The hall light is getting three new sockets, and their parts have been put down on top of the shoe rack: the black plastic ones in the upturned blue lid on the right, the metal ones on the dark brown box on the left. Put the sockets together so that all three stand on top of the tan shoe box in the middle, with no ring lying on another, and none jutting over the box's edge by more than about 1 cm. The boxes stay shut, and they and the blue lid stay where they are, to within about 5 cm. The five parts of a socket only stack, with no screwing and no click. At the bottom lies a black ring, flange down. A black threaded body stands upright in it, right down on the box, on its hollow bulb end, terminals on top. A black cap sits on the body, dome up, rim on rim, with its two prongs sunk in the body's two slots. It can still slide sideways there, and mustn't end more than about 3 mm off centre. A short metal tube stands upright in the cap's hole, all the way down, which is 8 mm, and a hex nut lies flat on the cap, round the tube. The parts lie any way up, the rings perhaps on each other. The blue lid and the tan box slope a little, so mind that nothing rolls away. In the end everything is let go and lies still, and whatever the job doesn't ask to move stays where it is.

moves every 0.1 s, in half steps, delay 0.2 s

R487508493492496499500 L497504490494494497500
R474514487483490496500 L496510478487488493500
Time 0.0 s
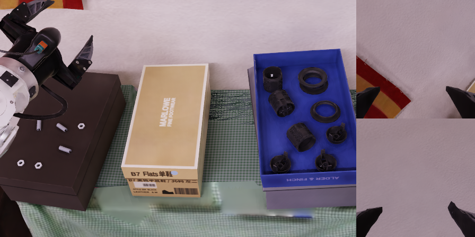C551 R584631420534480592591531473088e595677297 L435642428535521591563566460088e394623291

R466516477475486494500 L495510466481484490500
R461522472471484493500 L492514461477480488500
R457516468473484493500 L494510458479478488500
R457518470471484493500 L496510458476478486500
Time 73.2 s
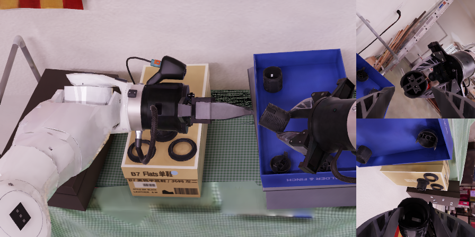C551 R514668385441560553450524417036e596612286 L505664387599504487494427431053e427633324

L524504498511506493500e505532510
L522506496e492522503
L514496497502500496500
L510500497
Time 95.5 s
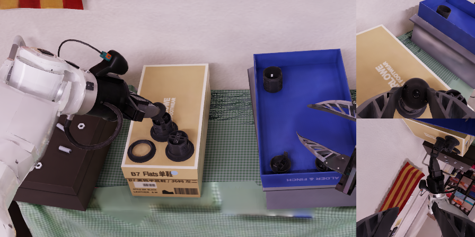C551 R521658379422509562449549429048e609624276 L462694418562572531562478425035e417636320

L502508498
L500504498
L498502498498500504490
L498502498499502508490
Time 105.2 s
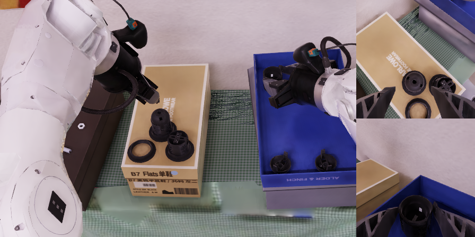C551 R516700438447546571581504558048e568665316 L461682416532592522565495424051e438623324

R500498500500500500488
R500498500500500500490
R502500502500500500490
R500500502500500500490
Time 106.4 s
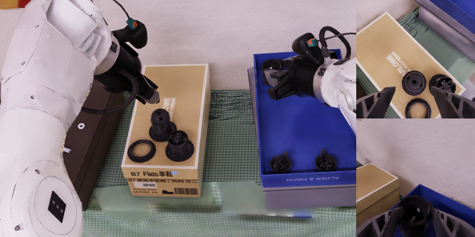C551 R516693438447547571581503558036e568662316 L461682416532592522565495424051e438623324

hold
hold
R499492488495502509490 L509498493505502491500
R498482476492504519490 L521496486510504483500
R499472466491506527490 L528488475513506473500
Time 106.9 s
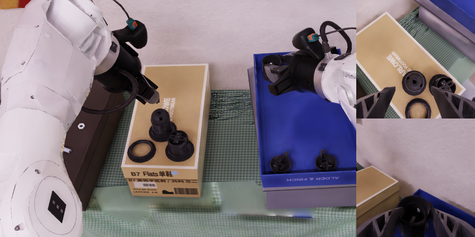C551 R516691437447546571582506557036e570662316 L462682416534591524565496424051e435622322

R500470458487508531490 L531486471515508466500
R499466456485506534490 L531486469515508466500
R497466456485506534490 L531488469517506466500
R499470456485508534490 L535486468517508466500
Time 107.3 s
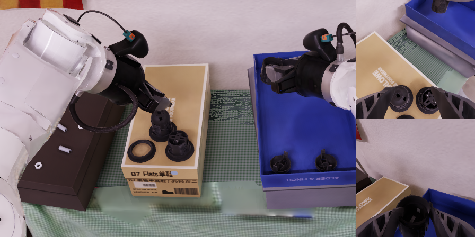C551 R515685429441541569580529552036e578668311 L469680411553579531559492420051e422618315

R497472454485508534490 L533488466517508466500
R499474456487508533490 L533488468517508466500
R499474454487508533490 L533488468515508466500
R499478456485508534490 L533490470515508466500
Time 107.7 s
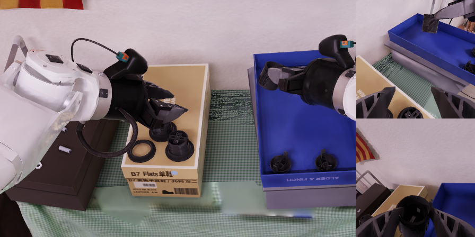C551 R515678420436533569573554542036e584675306 L477677405572559536551490415051e410621309

R499476456485506534490e525528467 L533494468515508466500
R499478456485508534490e525528465 L531498469515508466500
R502482458487508531490 L531496469515508466500
R499486454487508533490 L531498469515506468500
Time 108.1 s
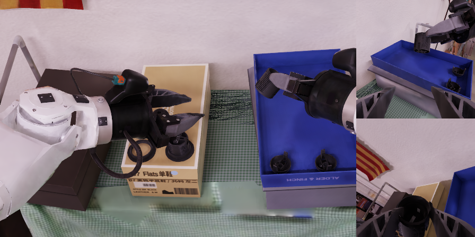C551 R515673411433524570559575531036e588683299 L485674399586535537542490410051e402627305

R501486456485508534490 L531498471515506468500
R499486454485508534490 L533498470513508467500
R499486456485508532490 L533500468513510469500
R499490456485506532490 L533500468515510468500
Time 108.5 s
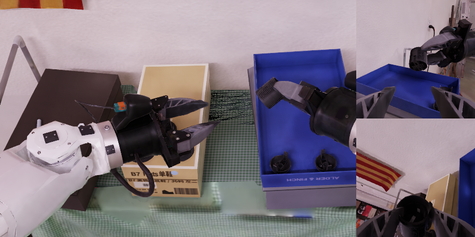C551 R514669402432514572539590520037e591690291 L492671393594508535535492407051e399634306

R502492460487508531490 L533500470513508471500
R501498474492506519490 L522508482506504483500
R500500476491504515490 L520506484505504485500
R502496478492504517490 L520498484508506483500
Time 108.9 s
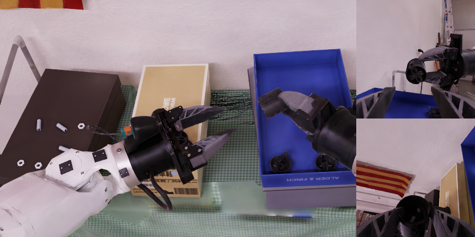C551 R513667394433507574521597510037e592696284 L498670388595487529529496404051e401641309

R500500478494504517490 L520502484507506485500
R500500484493504515490 L515502488505504487500
R501500490497502508490 L509502493503502494500
R501500492497502506490 L507504493503502494500
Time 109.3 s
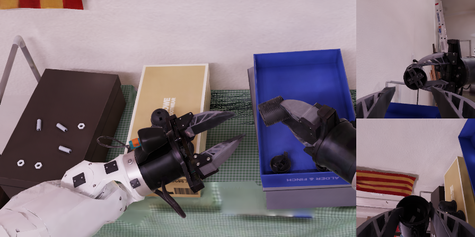C551 R513667390435503576510599504037e592699281 L501669385593474525525498403051e403645312

R501498490495502511490 L509498493505502491500
R501498486495502511490 L511502491503502492500
R501500486495502511490 L511500491503504490500e502530504
R499500492497502506490 L507502493501502494500e498530500
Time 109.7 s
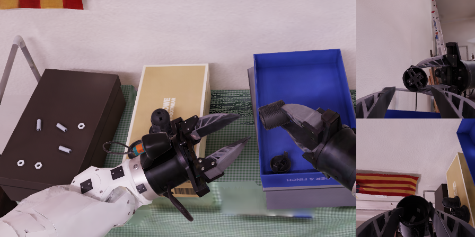C551 R514666388436501576504600502037e592700278 L503669384592469523524500403051e404647313

L500506500
L496502502
hold
hold
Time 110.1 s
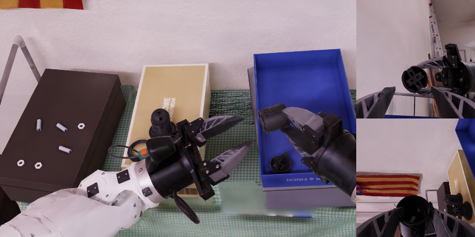C551 R513666386436500577501600500037e591701277 L504669383591466522523500403051e404650314

L509494505
L521488508
L527484505
L524484504
L519490504
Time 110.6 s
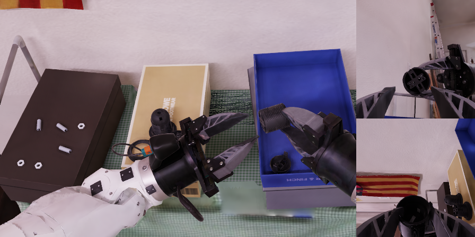C551 R513666386436500577501600500037e591701277 L507667384591466522524499403051e405650314

L516492502e504512504
L512492503e502514502
L509496505
L511498505
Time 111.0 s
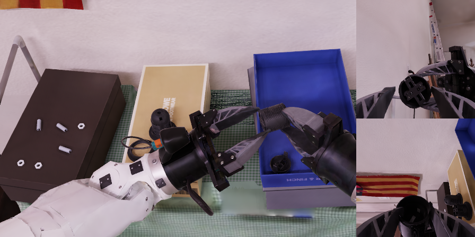C551 R513666386436500577501600500037e591701277 L511665384591466522523500403051e406650316

L512496503
L508498501500502500474
L502498500500502500474
L502500500500502500486
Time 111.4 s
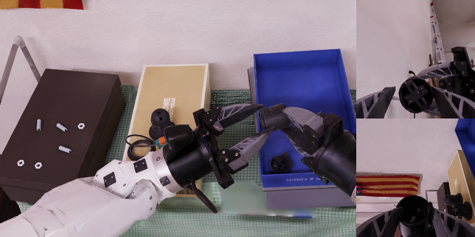C551 R513666386436500577501600500037e591701277 L512665385591466522523500403040e407651316

L502500500500500500490
L502500500500500500490
L500500500500500500490
hold
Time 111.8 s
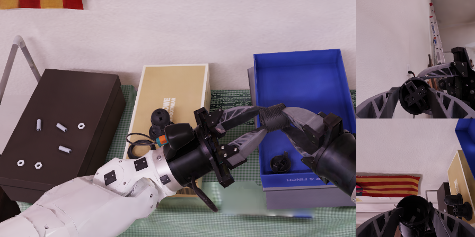C551 R513666387436500577501600500037e591701277 L512665385591466522523500403037e407651316

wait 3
R500500500500500500518
R500500500500500500518
R500500500500500500512
hold
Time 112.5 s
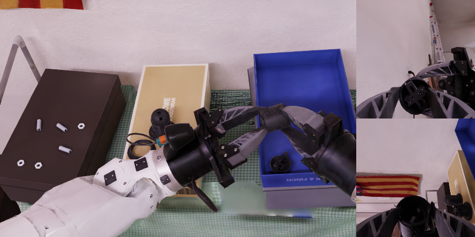C551 R513666387436500577501600500052e591701277 L512665385592466522523500403037e407651316

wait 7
R512500485 L484506498500500502490
R527500469 L468512497498500504490
R536504462499498494500 L446522506493496515490
R536506462499498490500 L437524513492496523490
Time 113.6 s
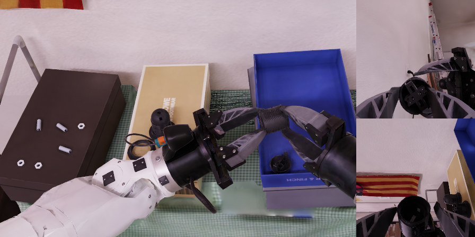C551 R516666384436501577501600500053e594701274 L510666384592467521522500402037e405650315

R528510477496496480500 L430520519491494529490
R517516490493494473500 L430522523489492533490
R516512500493494469500 L430518523489492533490
R512516503490492465500 L432516523489494531490
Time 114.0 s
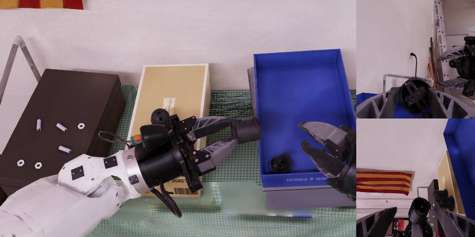C551 R521669378434512575514599497053e600696271 L497673387596490525525496403037e399646309

R511514505492492465500 L432516523489494531490
R511514507493492467500 L430518525489494533490
R511516507493492467500 L432518523489494533490
R511514507492492465500 L432518525491494533490
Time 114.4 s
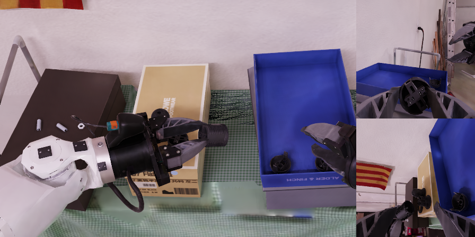C551 R524673379436534569539592491053e603689277 L484679390595517527529493404037e396641304

R511514505490492465500 L432520523489494533490
R509512505493492467500 L434520523489494533490
R509514505493492467500 L438518522489496533490
R509516505491490467500 L438520522490494535490
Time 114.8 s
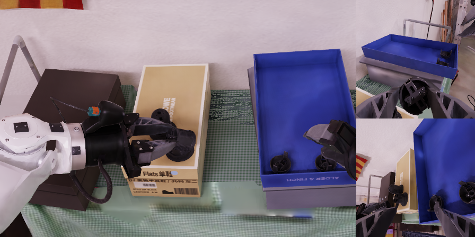C551 R526677379444554562562578488053e602682285 L470685394586542528534492406037e396636303

R507514505491490467500 L438522524490494535490
R507514505493492467500 L438522522489496533490
R507514505493492467500 L438522522489496533490
R507514505493492469500e497442528 L444520520489496531490
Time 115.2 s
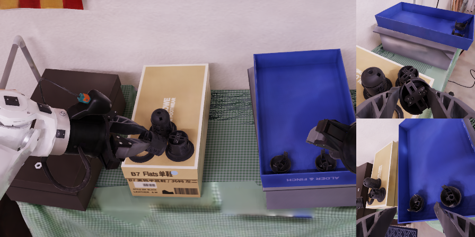C551 R529681380456571555580559488053e600674293 L457690398572565526539493408036e400632305

R502506504494494481500e506442516 L465512514494498521490
R511510505494496477500 L471510513496498517490
R513514505493494475500 L469512509494498517490
R502508502496494480500e493458515 L475512509495498515490
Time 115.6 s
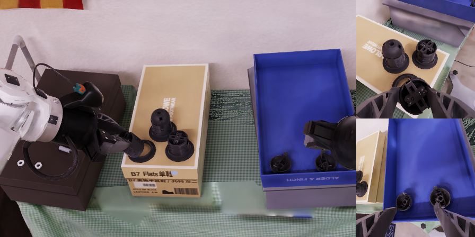C551 R531684381468581549590542489053e598665298 L448693401559577523542495409036e405629309

R506510503494494477500e492448517 L488508505497498508490
R513514505493494469500 L496504500
R507510505496496478500
R502508502496496482500e489460511
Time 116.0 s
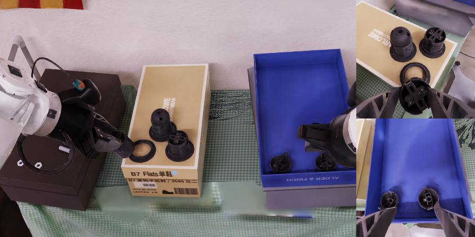C551 R532687381482588543597524492053e596658302 L445695402554581521543495410036e407628311

R508510503494494479500e487450511
R508508503494494477500
R508510503496496478500
R506510503496494478500
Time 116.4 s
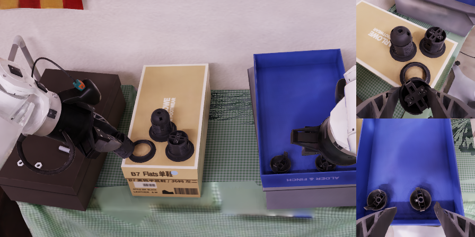C551 R533689381493592539599510494053e592651305 L445695402554582521543495410036e407628311

R504506502497496486500e487466507
Re496478500
hold
hold
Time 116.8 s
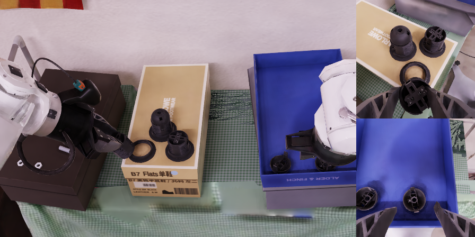C551 R534691382501593537600500497053e590647307 L445695402554582521543495410036e408628311

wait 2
R501510506500506500500 L511500507
R501522510500510500500 L521502512498500500490
R497534512500508500500 L532502515496502502490
R497538512498508500500e490480503 L536504516
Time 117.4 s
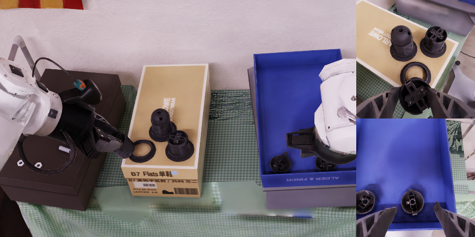C551 R535692383503593538600500493053e589646307 L446695403553582521544495410036e409628312

R499534510e494470501 L532506515498502502490
R509522511 L525508509
R505516508 L515508505
R498512504 L508508501
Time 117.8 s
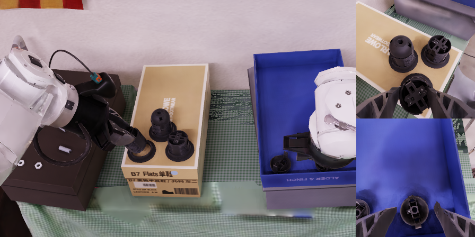C551 R535699385504593537599500489053e588644308 L452696406552583519543494410036e413629316

R498508500500500500472e498480498 L502510500
R498506498500500500472e498474498 L502510498
R504498500502500496484 L498508498
R500500500500498498490 L496504496
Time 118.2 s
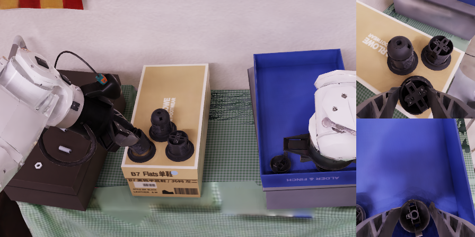C551 R534700386504593537599501489035e587643308 L452698406552583519543494410036e414629316

R498500500500498500490 L496502498495502509490
R498500500500500500490 L498502500492502519490
R498496500e498482498 L508500503492502521490
R500492500e496478498 L508500499492502521490
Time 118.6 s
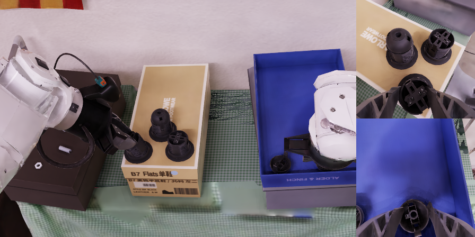C551 R535700386504593537599500489035e587640308 L450699405547587516543494410036e416629318

R502480502 L504500502492502521490
R500474502 L506500501492502517490
R502480504 L506502503495502511490
R500482504 L504504502497502508490
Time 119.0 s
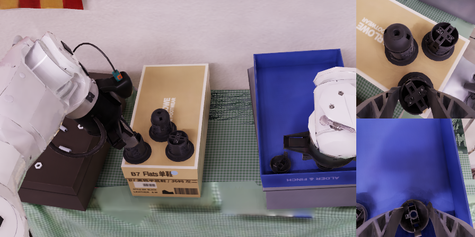C551 R534697386504593536599500489035e587638307 L451699405534593510543494410036e423628321

R500482502 L502504500497502506490
R500480502 L504502498497502506490
R500482502e496478496 L502504498497500506490
R500490502e496480496 L504504500
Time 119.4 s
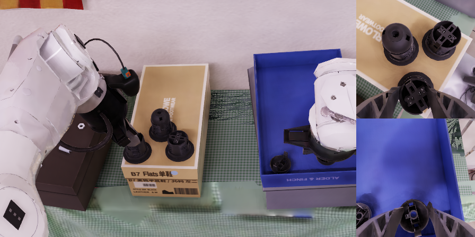C551 R535694386504593537599500489035e586636307 L451700405529595508543494410036e428628323

R502496502 L504508502
L506508501
L508506501
L508504501
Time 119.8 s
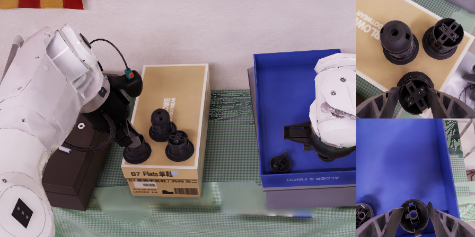C551 R535693386504593537599500489035e586634307 L451701405528596507543494410036e429628323

L506504501
L506504499
L506504497
L504504498
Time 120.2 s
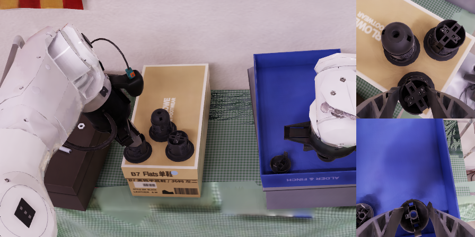C551 R535693386504593537599500489035e586634307 L451701406528596508544495410036e429629323

L504504498
L506504497
L504502498
L504502498
L504504498
L504502498
L502502498
hold
L502502498
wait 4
R494494501507494505490 L502502498500500500518
R490488501515488511490 L502502498500500500518
R488482499522486516490 L500498502500500500511
R484482498524484520490 L497494506
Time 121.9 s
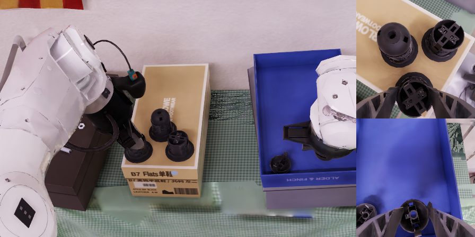C551 R533691387499591542600504494035e589634305 L453703405528596506543494410051e429629323

R483482496524482520490 L498496504
R483482496526482519490
R483480496526482519490 L498488500
R483480496526480519490 L494478501
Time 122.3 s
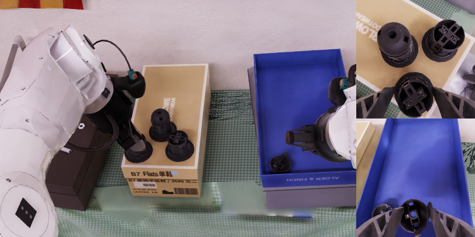C551 R529687387480579558598518509035e599638298 L452702405528596507543494410052e429629323

R483480496526482519490 L494462499502500498500
R485482495524482520490 L494452497502500496500
R483482496524482520490 L507454485499496486500
R486482497526482519490 L516462478498494478500
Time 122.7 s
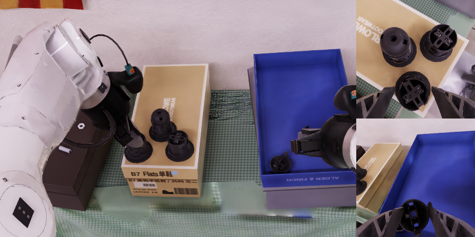C551 R525682387460563567592528528035e607644290 L452696404530595506542493410052e428627322

R483482496526482519490 L527470471497494468500
R488482497524484520490 L535476468496494464500
R486482497524482520490 L535480468494494464500
R486482497526482519490 L535480470492494465500
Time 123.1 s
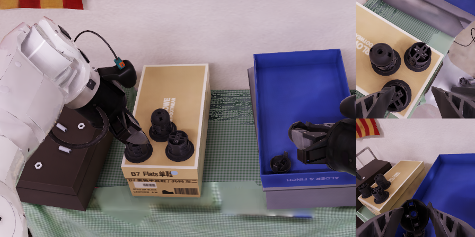C551 R521677387443541571582533547035e611649284 L458690399548587506543482412052e421625318

R488484499526484519490 L532480475488494465500
R488486499524484520490 L530484479487496467500
R488486499524482520490 L530488481485498467500
R488486501524482520490 L530488481483498468500
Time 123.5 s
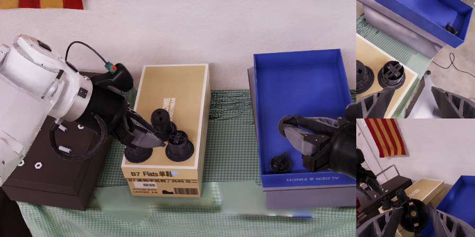C551 R517671386428517568569533564035e612653282 L467685393569573501539465415052e414627316

R486488501524482518490 L528488483483498468500
R486488499524482518490 L530488483485498467500
R488488501520486516490e486534518 L529490485483498468500
R490492503517490512490e486532518 L528490483481498468500
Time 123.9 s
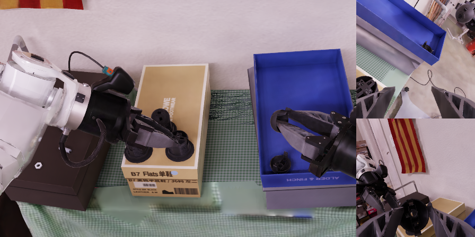C551 R513667386418494557554528580035e611658284 L474682390584554495529447420052e413633317

R494492503511494509490 L529492489479498472500
L529490491475500472500
L531492493475500472500
L533494493477500472500
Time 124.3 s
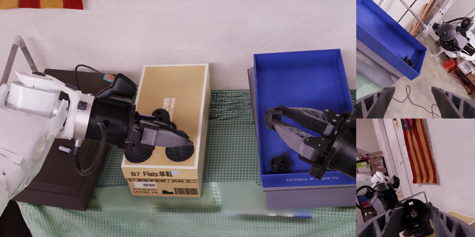C551 R512666386416485552548524584035e609662287 L480678387594532488515430430052e413639318

L531492493477500472500
L531492493475500474500
L534492495475498474500
L534490495475498474500
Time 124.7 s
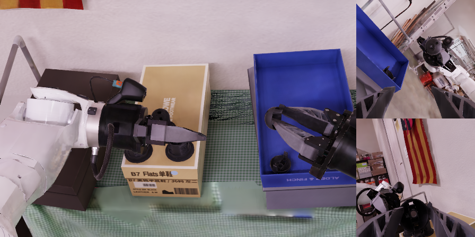C551 R512666386416485552548524584035e608662287 L487675385598510485500418443052e415645321

L534492497471498477500e500540502
L534494499470498479500e500540500
L530492501471496477500
L528494501472496481500
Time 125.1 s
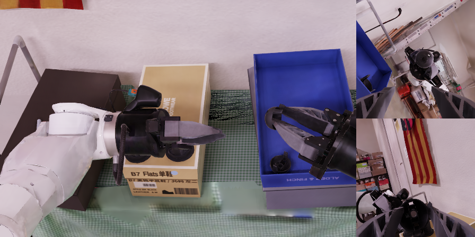C551 R512665386416485552548524584035e608662287 L495672385599489487485409460052e416651322

L518498500483498488500
L514498501487498489500
L516496502483498490500
L518498498485500491500
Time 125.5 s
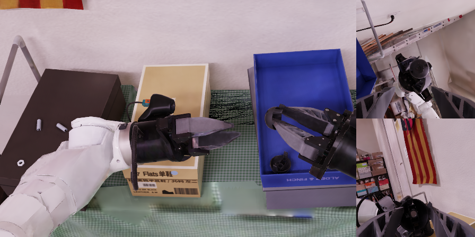C551 R512665386416485552548524584035e608662287 L499670386597476492475407473052e416655322

L516498498487498491500
L514496501487498491500
L512498501487500491500
L512498501487498491500
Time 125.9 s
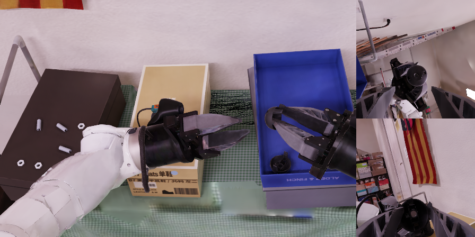C551 R512665386416485552548524584035e608662287 L503669385595469496469406483052e416657322

L510500499492500497500
hold
hold
hold
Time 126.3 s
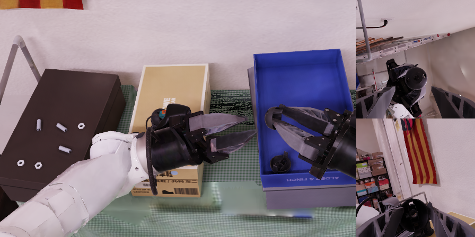C551 R512665386416485552548524584035e608662287 L504669385594466498466407489052e416657322

hold
L508496501500498500500
L520492500500496498500
L528488497
L526488497
